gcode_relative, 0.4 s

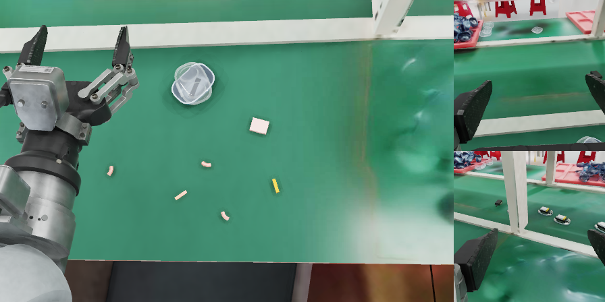R 423 -313 205, 90 35 -27, 37 -93 1, 86. L 543 194 192, 96 -5 -29, -4 -100 3, 85. Camera 284 2 699, 23 7 -97, 1 -100 -7

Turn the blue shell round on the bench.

T1 G91 G1 X1.4 Y43.3 Z-21.4 A0.5 B0.1 C8.2 S84.9
T2 G91 G1 X-2.7 Y-26.6 Z-38.1 A0.3 B1.0 C5.8 S85.0
